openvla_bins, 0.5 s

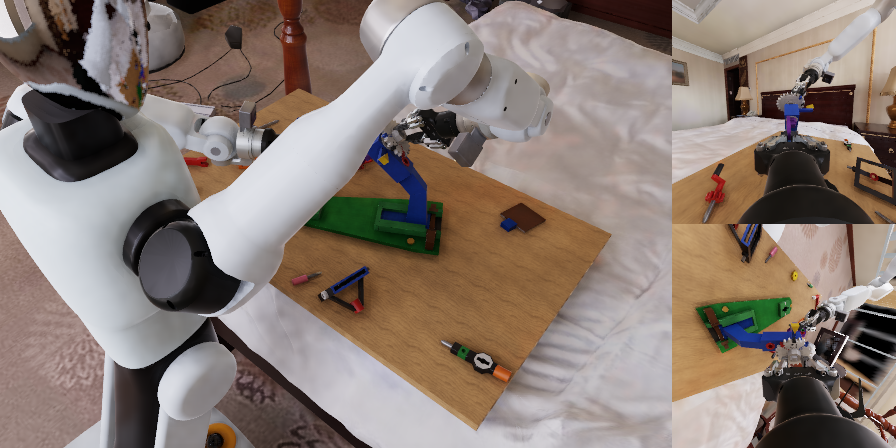R 133 -184 1115, -52 -3 86, -68 -59 -43, 30. L 30 -151 1192, 98 14 -12, -19 68 -71, 8. Camera 1003, 0 -72 -70

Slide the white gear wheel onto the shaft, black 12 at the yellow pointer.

128 128 128 128 128 128 0 128 128 129 128 128 128 0
